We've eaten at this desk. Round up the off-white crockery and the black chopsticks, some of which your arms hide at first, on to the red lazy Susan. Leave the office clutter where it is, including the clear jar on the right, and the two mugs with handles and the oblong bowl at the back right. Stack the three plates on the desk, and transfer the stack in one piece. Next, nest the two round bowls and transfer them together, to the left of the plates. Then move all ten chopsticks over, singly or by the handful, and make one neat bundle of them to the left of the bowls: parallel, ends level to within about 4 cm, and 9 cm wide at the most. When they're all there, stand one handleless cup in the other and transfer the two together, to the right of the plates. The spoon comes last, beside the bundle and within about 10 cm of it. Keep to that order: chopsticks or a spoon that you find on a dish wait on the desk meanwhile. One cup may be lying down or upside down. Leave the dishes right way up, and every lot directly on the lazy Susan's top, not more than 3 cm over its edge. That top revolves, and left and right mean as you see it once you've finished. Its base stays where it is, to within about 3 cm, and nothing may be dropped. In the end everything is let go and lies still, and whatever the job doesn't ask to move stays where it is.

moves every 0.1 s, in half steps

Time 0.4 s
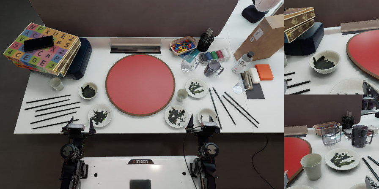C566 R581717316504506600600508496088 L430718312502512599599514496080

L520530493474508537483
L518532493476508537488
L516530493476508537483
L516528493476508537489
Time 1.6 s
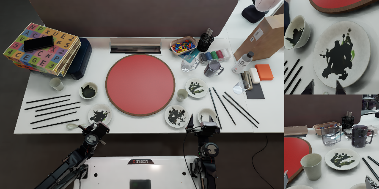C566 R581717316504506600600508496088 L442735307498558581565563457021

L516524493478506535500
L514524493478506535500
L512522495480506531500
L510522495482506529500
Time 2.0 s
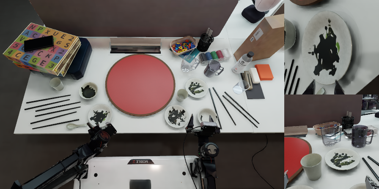C566 R581717316504506600600508496088 L446740306489568572547568443020

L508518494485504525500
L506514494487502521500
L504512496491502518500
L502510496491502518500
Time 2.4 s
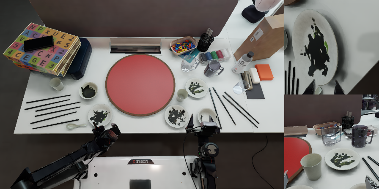C566 R581717316504506600600508496088 L449743305482573566535568435020

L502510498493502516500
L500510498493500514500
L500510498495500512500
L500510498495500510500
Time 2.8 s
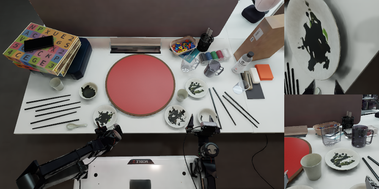C566 R581717316504506600600508496088 L450746304478574563530567432020

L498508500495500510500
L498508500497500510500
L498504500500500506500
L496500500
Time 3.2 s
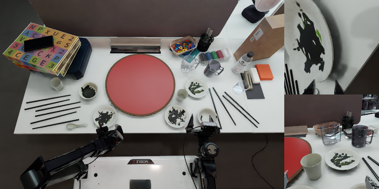C566 R581717316504506600600508496088 L450748304476575562526566429020

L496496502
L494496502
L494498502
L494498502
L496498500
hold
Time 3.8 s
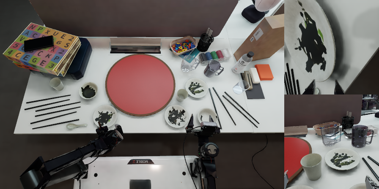C566 R581717316504506600600508496088 L450747304476574562526567430020

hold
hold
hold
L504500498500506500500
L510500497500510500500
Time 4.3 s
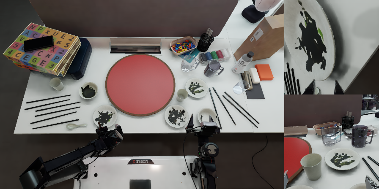C566 R581717316504506600600508496088 L450747304476574563525567430020

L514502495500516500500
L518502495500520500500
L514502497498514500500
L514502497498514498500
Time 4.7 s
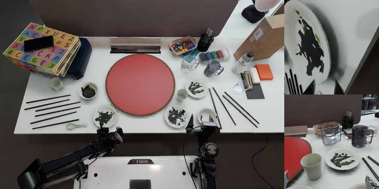C566 R581717316504506600600508496088 L452747303481574565518567428020

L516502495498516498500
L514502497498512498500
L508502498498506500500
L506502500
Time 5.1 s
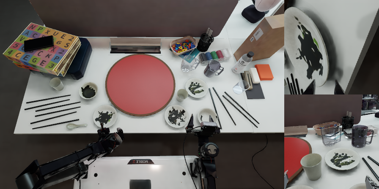C566 R581717316504506600600508496088 L453747303484574565515567428020

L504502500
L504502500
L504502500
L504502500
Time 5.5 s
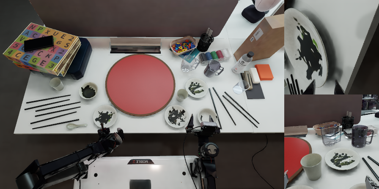C566 R581717316504506600600508496088 L454747303485574565514567427020

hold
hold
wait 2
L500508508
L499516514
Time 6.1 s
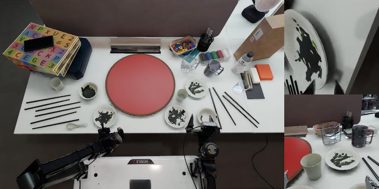C566 R581717316504506600600508496088 L454748304485575565514567427020

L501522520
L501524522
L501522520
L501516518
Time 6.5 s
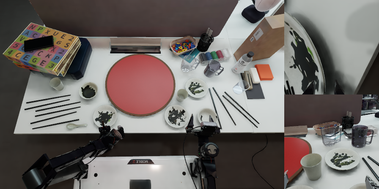C566 R581717316504506600600508496088 L453753307485575565514566427020

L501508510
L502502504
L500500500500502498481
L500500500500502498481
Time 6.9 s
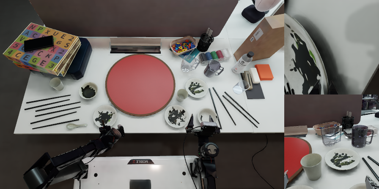C566 R581717316504506600600508496088 L453753309485574566515568428008

L500502498500502500493
L500506496498502500493
L500484498512500503493
L500462500524500505493
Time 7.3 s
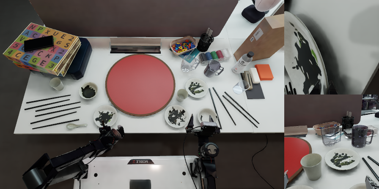C566 R581717316504506600600508496088 L454751308486571569513570430007

L496446504534498508494
L494442508540496508495
L492458508528496506500
L493468514520494501500
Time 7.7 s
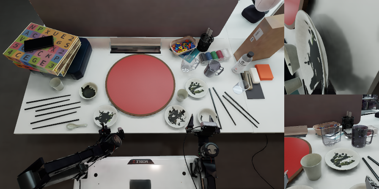C566 R581717316504506600600508496088 L454746308485561578509580440004

L495478512514494499500
L493480512512494501497
L493480512512494501497
L493480512512494501497
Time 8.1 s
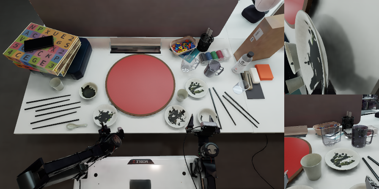C566 R581717316504506600600508496088 L453744308484558580509581442004

L496484508508494498497
L498492504
L500496502
hold
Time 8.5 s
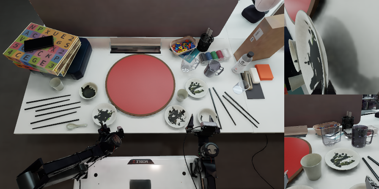C566 R581717316504506600600508496088 L453743309483556581511583445004

hold
hold
hold
hold
R509510513492500508500 L520492501500508502497
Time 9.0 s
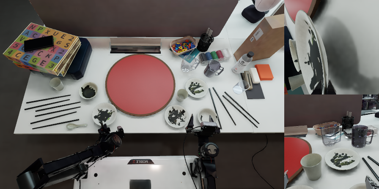C566 R581717316505507600600508495088 L454743309483556581511583445004

R517520527481498517500 L542484504500514502497
R520520539477496525485 L562480505500522500497
R520514543478494529485 L572482506498524500497
R520516545476494531480 L580488506498528500497
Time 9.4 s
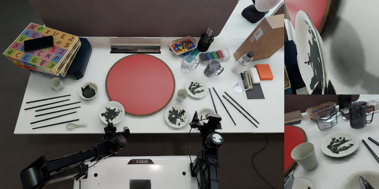C566 R586724322502528596597522491071 L464739311492556583504583444004

R519518547476492531488 L582490505498528500497
R521520547474494531482 L582494505498530500497
R522522545474494531488 L584496505498530498497
R522526543472494531482 L588498505498530498497
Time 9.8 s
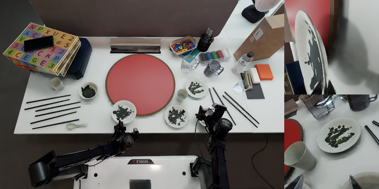C566 R591729331493545589591539487049 L479738312505556583493583444004

R520532541470494530487 L588498505498530498497
R520532541468494530482 L588498505498530498497
R520532541468496530488 L588498505498530496497
R518534539468496532485 L588498505498532496497
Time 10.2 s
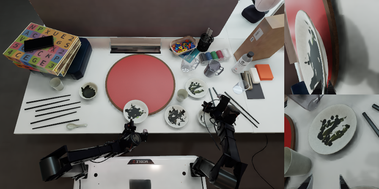C566 R597735340482560578583552479027 L494738313518557580484582445004

R518534537466496532490 L590498503498532496497
R516532535468494532493 L592498503500532496497
R514532533468494532500 L590496501500532496497
R511530527470496528500 L590494501500532496497
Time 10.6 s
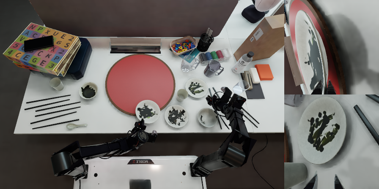C566 R601740347470569566574560470018 L507739315529557576476582448004

R509524523475496525500 L592494501498532496497
R507518518479496523500 L590494501498534496497
R505516514481496521500 L588494501498534496497
R501512510485496517500 L582492499500530496497
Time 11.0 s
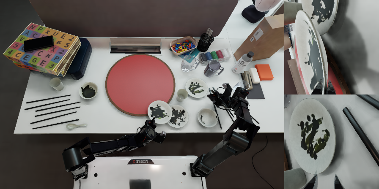C566 R605745352460574554566564460018 L524740316543558569466581452004

R500510508487496515500 L576492498500528494497
R500506508489496513500 L566492498500526494497
R498506508489496513500 L560490497498524494497
R498504506491498514500 L552488497498520494497
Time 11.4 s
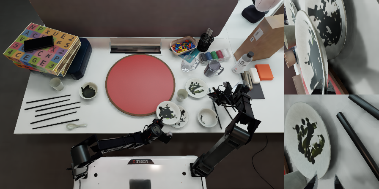C566 R606746355455575549563565457018 L533740316550558564461581456004

R498504504491498514500 L546490497498518496497
R498504506491498512500 L538498494498518496497
R496504506491498512500 L534500494498516496497
R496502504493498512500 L532498496498514496497
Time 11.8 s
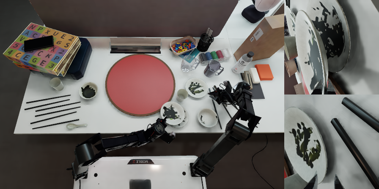C566 R607748357451575544559566453018 L539741317554559560458581458004

R496500504493498512500 L530494496500514494497
R494498500496498508500 L528494494500514494497
R492496498498498506500 L528496494498512494497
R492496498 L530494496498512492497
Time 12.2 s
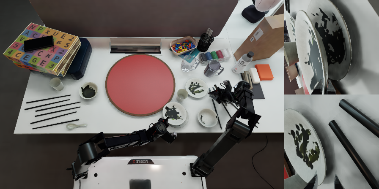C566 R608749357450575542558566452018 L542742317555559559457581460004

R492496498 L528494496500512494497
R492496498 L526494495500512494497
R492496498 L526490495500512492497
R492496498 L522488493498510492497
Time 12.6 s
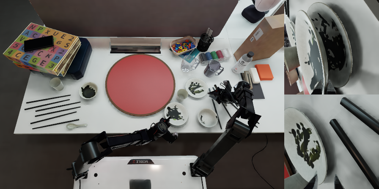C566 R607748357448575542557566452018 L544743317556559557455580461004

R496496498 L518486493498510492497
L516486493498508494497
L516488493498508494497
L514488495500508494497
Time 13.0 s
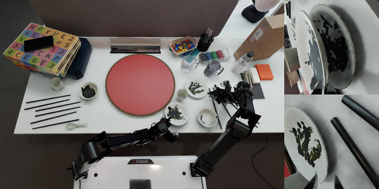C566 R607748357448574542557567452018 L544743317557559557456581461004

L512492493498508494497
L510492495500506494497
L506494496
L502496500
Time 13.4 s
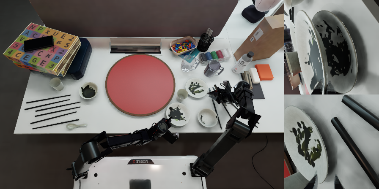C566 R607748357448574542557567452018 L546742317560558555456582462004

L502498500
hold
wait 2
L502510500
L504520502498500502497
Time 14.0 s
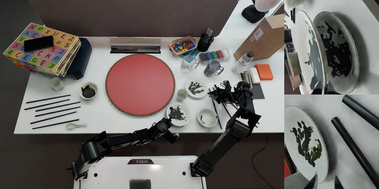C566 R607748357448574542557567452018 L546743317561557555457582462004

L504530502
L502532500496500506497
L502516500
L502506500
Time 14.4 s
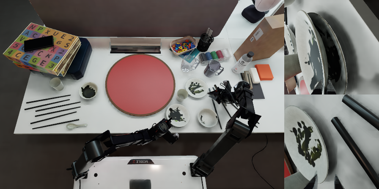C566 R607748357448574542557567452018 L546747317559559554455580461004

L500502502498500500514
L500502500498500500514
L500502500498500500510
L500504498
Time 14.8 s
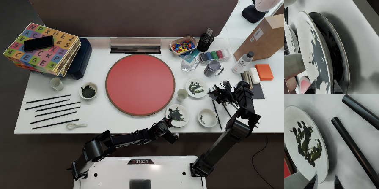C566 R607748357448574542557567452018 L547746317560559554455581461017

L487506487
L475506477
L464490472
L464470470
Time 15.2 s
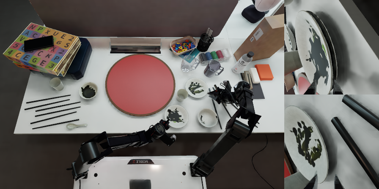C566 R607748357448574542557567452018 L542745313560559553455580461017

L461440474
L459426476
L459426480
L461440480498498508500
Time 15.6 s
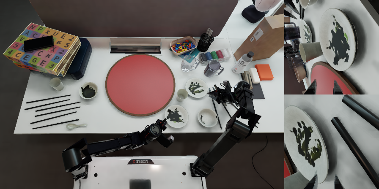C566 R607748357448574542557567452018 L536729310562557554458582462017

L473476486498498508500
L484500493498498508500
L490514497498498506500
L492512498
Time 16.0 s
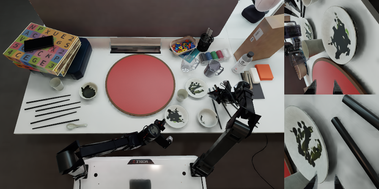C566 R607748357448574542557567452018 L534726309560558554457581461017

L494510498
L494510498
L494508498
L496506500
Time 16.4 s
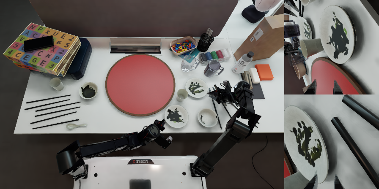C566 R607748357448574542557567452018 L534727309560559554456581461017

L498504500
hold
hold
R493514510
R487526517
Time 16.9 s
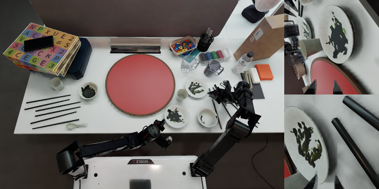C566 R606749358448574542557567452018 L534727309560559554456581461017

R485532519
R483534517
R493522512
R500514506
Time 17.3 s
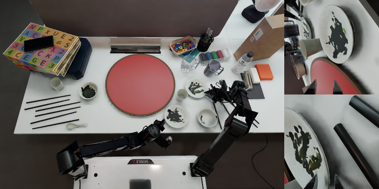C566 R603752360447574542557568453018 L534727309560559554456581461017

R504508502500502500482
R504508500500502500482
R502508500500502500494
R502508500498502498495
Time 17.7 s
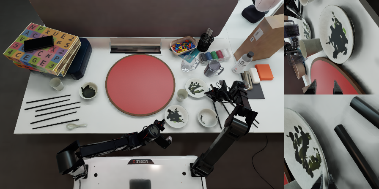C566 R603753360447573543557568454005 L534727309560559554456581461017

R502486500508502508495
R500466500515502519495
R498446502522500529495
R494432506528498532495
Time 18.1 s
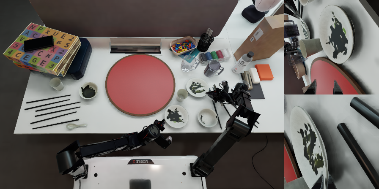C566 R604749360441565549548576457004 L534727309560559554456581461017

R488446507523496523496
R488464505515496513497
R490476505510496507497
R492478506510496507497
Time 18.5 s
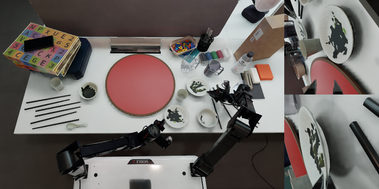C566 R604746360438559551544581460004 L534727309560559554456581461017

R492478506510496507497
R492478508508498506497
R494482506506498504497
R496488504
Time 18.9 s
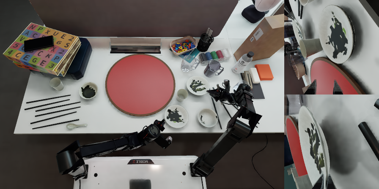C566 R604744361436557552542582463003 L534727309560559554456581461017

R496494502
hold
hold
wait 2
R500472498 L478500507496494502500
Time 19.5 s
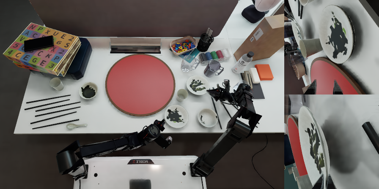C566 R603743361436556552542583463003 L533727308559560554456580460017

R498444496 L457500514494488504500
R487432483 L437498523492484504500
R476436469 L429496524492480502500
R465456454 L425498524490480501500
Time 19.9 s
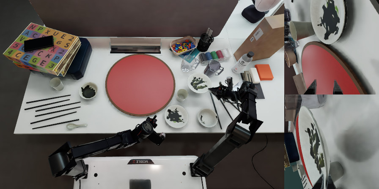C566 R600730357436555553543583465003 L521728312552564557458577452017

R459470446 L427498524490480501500
R457482444 L427498524490480501505
R457486444 L427500522490480501505
R457494446 L427500520488480503500
